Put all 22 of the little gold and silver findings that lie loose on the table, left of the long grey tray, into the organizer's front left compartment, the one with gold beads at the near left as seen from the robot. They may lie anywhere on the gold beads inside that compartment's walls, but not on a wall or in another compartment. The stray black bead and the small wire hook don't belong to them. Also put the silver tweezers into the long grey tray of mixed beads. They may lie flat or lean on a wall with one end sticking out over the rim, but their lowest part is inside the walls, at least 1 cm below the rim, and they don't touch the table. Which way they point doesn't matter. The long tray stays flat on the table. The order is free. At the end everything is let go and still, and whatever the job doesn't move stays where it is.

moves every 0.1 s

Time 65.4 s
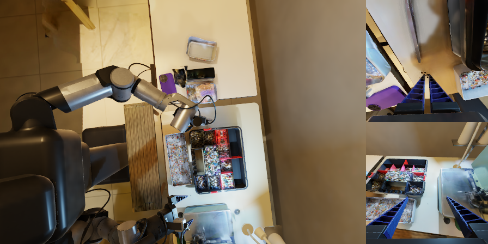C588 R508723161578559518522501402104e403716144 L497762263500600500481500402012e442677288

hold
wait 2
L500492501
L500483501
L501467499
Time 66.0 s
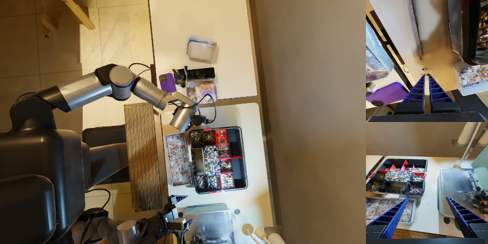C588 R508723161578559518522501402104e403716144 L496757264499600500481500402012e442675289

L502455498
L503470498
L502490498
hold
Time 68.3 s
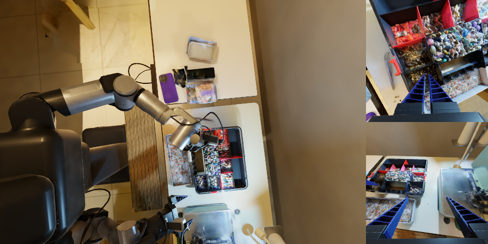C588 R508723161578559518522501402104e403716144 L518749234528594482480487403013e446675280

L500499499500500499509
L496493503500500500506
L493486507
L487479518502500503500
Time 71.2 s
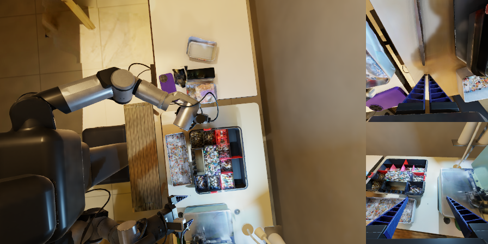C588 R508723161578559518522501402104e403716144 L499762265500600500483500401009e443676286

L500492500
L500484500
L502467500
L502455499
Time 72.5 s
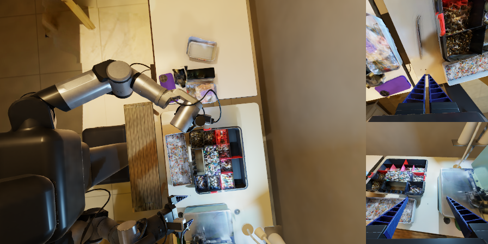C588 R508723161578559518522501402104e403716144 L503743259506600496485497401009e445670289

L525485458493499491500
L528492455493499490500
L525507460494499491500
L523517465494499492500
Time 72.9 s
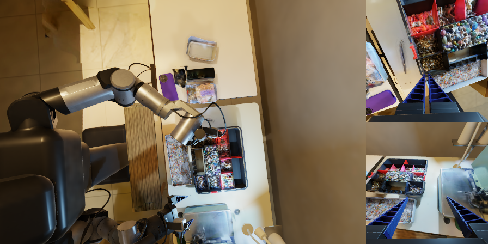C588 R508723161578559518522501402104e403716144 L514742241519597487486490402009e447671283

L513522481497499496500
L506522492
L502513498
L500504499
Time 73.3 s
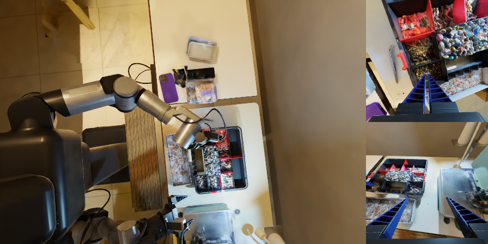C588 R508723161578559518522501402104e403716144 L516748238521597486486488402009e447674278

hold
hold
L501500500500500500509
L501499500500500500509
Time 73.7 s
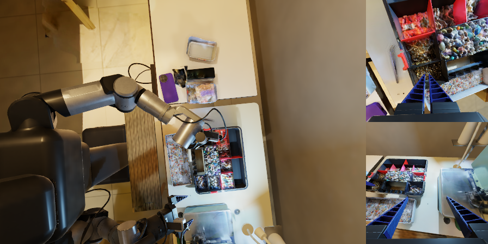C588 R508723161578559518522501402104e403716144 L516748238521597486487488402014e447673279

L497492502500500500506
L494485505
L487479516501499502500
L479477525503498505500
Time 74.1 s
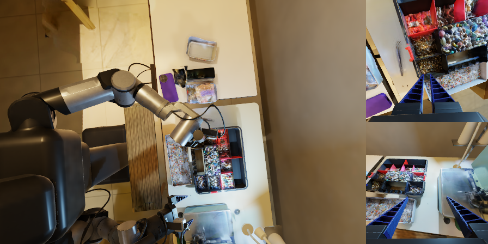C588 R508723161578559518522501402104e403716144 L512742243519597488488490401017e446672284

L473485536504498507515
L468495541505498508515
L468514542506498508509
L472526537505498508500
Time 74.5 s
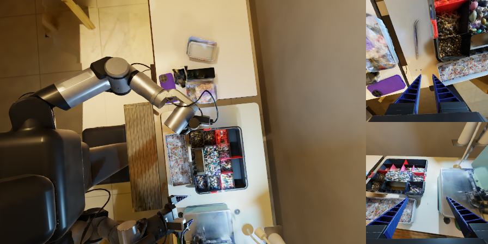C588 R508723161578559518522501402104e403716144 L500743258509600495492496400032e442671293

L478537528505498508500
L486541519504498508500
L493535508502499505500
L497526505
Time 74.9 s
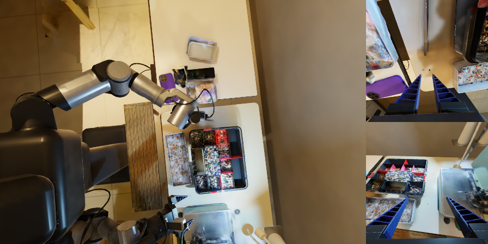C588 R508723161578559518522501402104e403716144 L495757265500600500494500400032e441675292

L499513502
L498505501
hold
hold
L500503501
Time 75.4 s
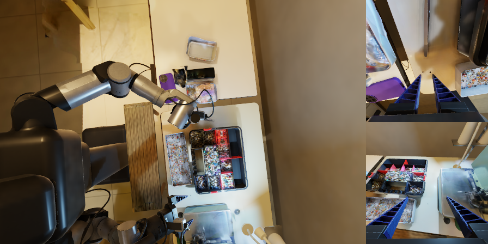C588 R508723161578559518522501402104e403716144 L495759265500600500494500400032e440677292

L500505501
L499506500
L499506500
L499505500
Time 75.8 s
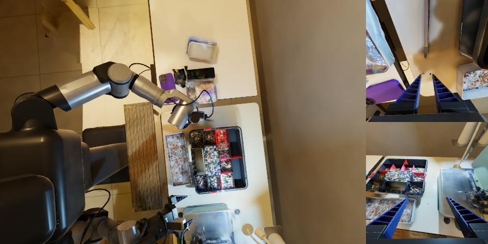C588 R508723161578559518522501402104e403716144 L495761265500600500494500400032e440677291

L499504501
L500503500500500500476
L500502501501500500476
L500501500500500500486
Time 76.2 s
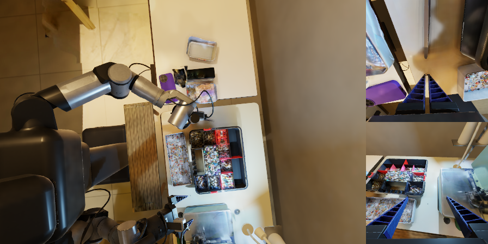C588 R508723161578559518522501402104e403716144 L495762265500600500494500400010e440678291

hold
hold
hold
L499492500
L499484500
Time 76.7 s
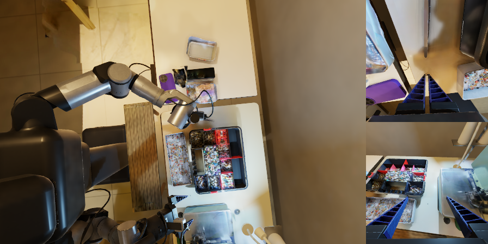C588 R508723161578559518522501402104e403716144 L494760265500600500494500400010e440677292

L501467500
L502455499
L504469499
L502490499
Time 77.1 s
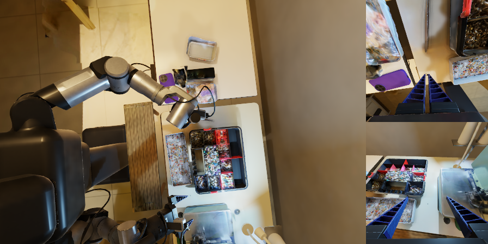C588 R508723161578559518522501402104e403716144 L495748265500600500494500400010e441672295

hold
hold
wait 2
L504492494499500498500
L509485488498500496500
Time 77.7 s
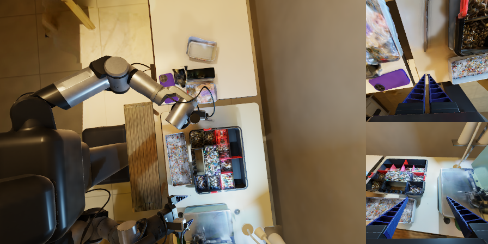C588 R508723161578559518522501402104e403716144 L496746264502600499494499400010e441672295

L519480474495500492500
L525480464493500490500
L530486454492501488500
L534493451492501488500
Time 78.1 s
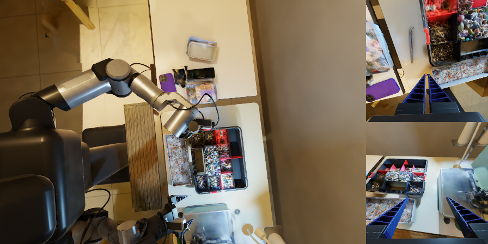C588 R508723161578559518522501402104e403716144 L506740249516598489493490401010e443671291

L531505454493500489500
L529515461493499489500
L517522476496500494500
L508524489
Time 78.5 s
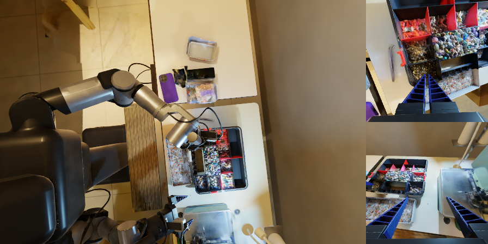C588 R508723161578559518522501402104e403716144 L516746235528594482492483402010e445675283

L504514497
L501505499
hold
hold
hold
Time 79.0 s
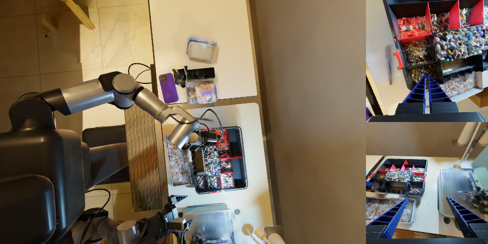C588 R508723161578559518522501402104e403716144 L517748235528594482492484402010e445676282

L500499500500500500512
L500499500500500500512
L498492503500500500508
L497485505
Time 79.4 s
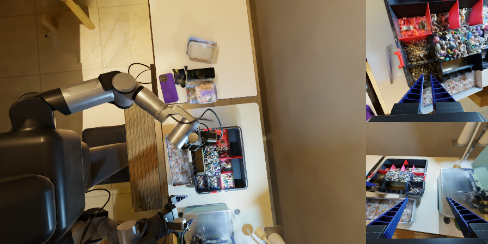C588 R508723161578559518522501402104e403716144 L516747235528594482492484402020e445675283

L497478517501500499500
L497474526503501498500
L501481540505501497500
L504490546506501497500
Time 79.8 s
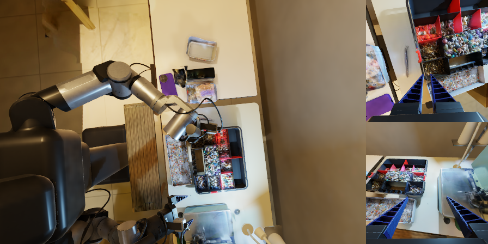C588 R508723161578559518522501402104e403716144 L516739248530594487490490401020e443672291

L508509547506501498500
L511523542506501498500
L510535530506500498500
L509539518505500498500
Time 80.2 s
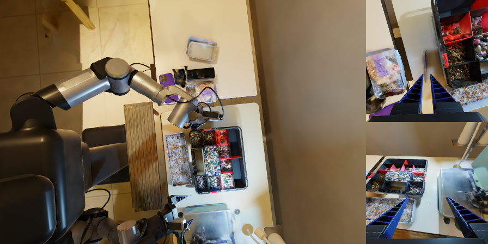C588 R508723161578559518522501402104e403716144 L521748262534594494488498401020e441674293

L505533504
L503524503
L502511501
L500504501
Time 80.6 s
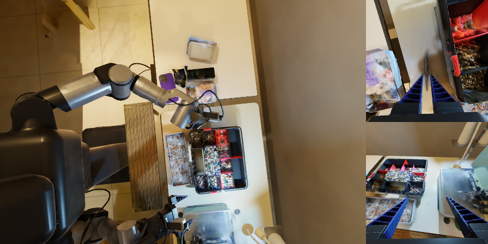C588 R508723161578559518522501402104e403716144 L522756263534594496488500401020e441677290

hold
hold
hold
L500505500
L500510500
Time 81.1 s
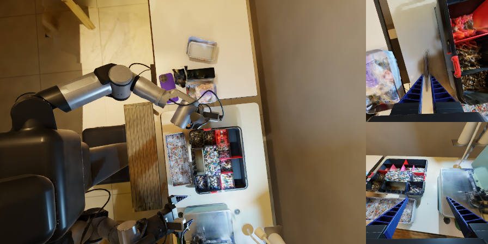C588 R508723161578559518522501402104e403716144 L523757263535594495488500401020e441677289

L498513501
L498512501
L499509501
L499507501
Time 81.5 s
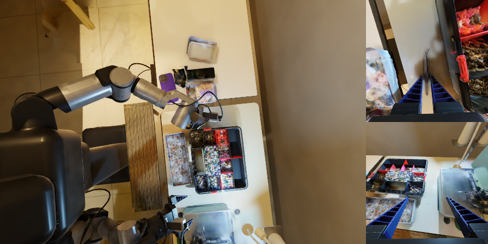C588 R508723161578559518522501402104e403716144 L522761263535594495488500401020e441679288

L499504501501499501479
L499502500501499501479
L500500500500500500490
L500500501500500500492
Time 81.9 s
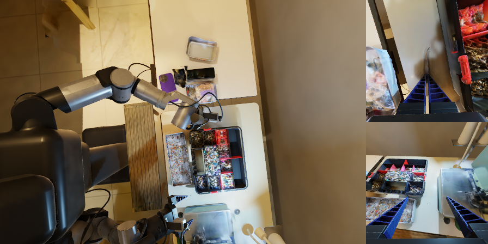C588 R508723161578559518522501402104e403716144 L522761263534594496488500401008e442679287

L499500501500500500492
L499500501500500500493
L498493501
L497487501
